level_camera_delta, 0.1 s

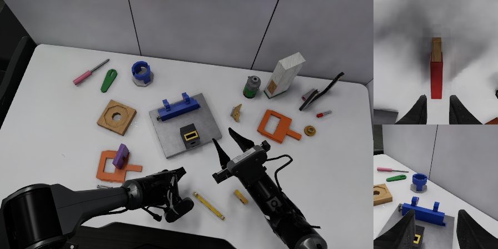R 89 639 228, -49 19 85, 84 -14 52, 38. L -77 825 158, -14 96 22, -84 1 -54, 20. Camera 870, 0 92 38, 100 0 0

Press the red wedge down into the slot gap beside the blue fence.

R477522500491502501501 L495468499501503492499
